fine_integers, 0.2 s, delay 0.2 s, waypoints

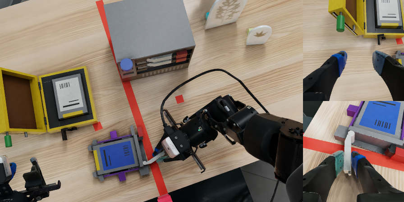R 172 -29 14, -18 84 -51, 98 22 1, 8. L 247 234 138, 71 -11 -70, -12 -99 3, 38. Camera 137 -2 817, 21 -8 -98, -35 -94 0
17151,-2873,1375,-13796,-17320,-7975,829,24723,23358,13789,28243,-1549,11882,3751

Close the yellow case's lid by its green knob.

17166,-2820,1379,-13731,-17315,-8024,0,25713,24547,14002,28077,-1597,12501,3766
